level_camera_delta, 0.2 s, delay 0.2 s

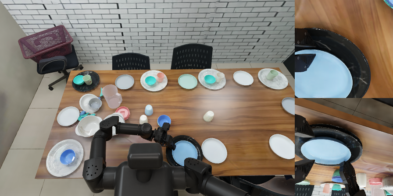R 328 1165 164, -34 55 76, -22 -83 51, 49. L 175 1223 337, 39 90 -16, 84 -43 -32, 15. Camera 1273, -1 84 55, 100 1 0

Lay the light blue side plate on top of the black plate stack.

R500500500500500500501 L498480504501500499501
